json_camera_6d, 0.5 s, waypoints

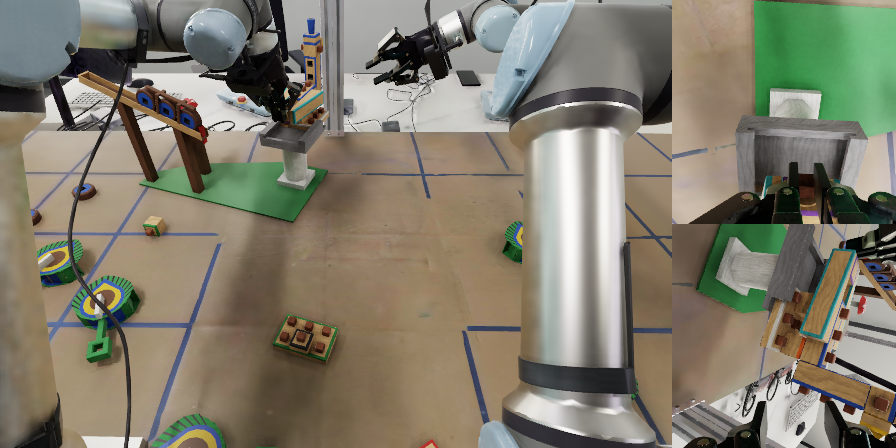R 92 -366 914, -86 30 41, -50 -52 -69, 43. L -125 -238 830, 9 51 85, -96 -18 22, 13. Camera 587, -1 -75 -67
{"right": {"position": [0.092, -0.366, 0.914], "rotation": [-0.010, 0.800, -0.600, -0.503, -0.522, -0.688], "gripper": 0.043}, "left": {"position": [-0.125, -0.238, 0.830], "rotation": [-0.267, 0.839, -0.474, -0.959, -0.183, 0.216], "gripper": 0.013}}

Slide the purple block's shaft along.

{"right": {"position": [0.092, -0.366, 0.914], "rotation": [-0.010, 0.800, -0.599, -0.503, -0.522, -0.689], "gripper": 0.044}, "left": {"position": [-0.123, -0.244, 0.834], "rotation": [-0.264, 0.841, -0.471, -0.960, -0.181, 0.215], "gripper": 0.000}}
